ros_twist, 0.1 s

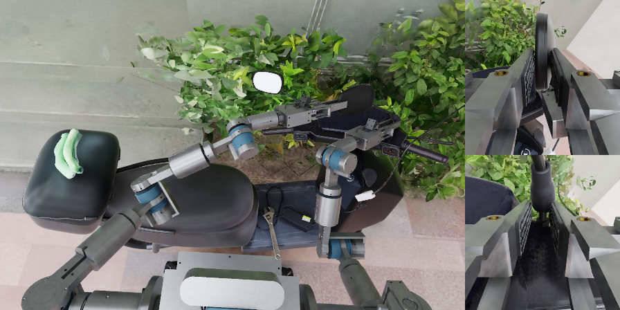R 645 -556 1101, 54 -81 -24, -63 -57 52, 19. L 621 -321 1224, 39 -91 -13, -75 -40 52, 16. Camera 18 3 1984, 47 1 -89, 5 -100 2

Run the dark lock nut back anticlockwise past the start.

right_twist: {linear: {x: -0.008, y: -0.007, z: 0.011}, angular: {x: 0.00, y: 0.00, z: 0.00}}
right_gripper: {position: 0.010}
left_twist: {linear: {x: 0.000, y: 0.000, z: 0.000}, angular: {x: 0.00, y: 0.00, z: 0.00}}
left_gripper: {position: 0.012}
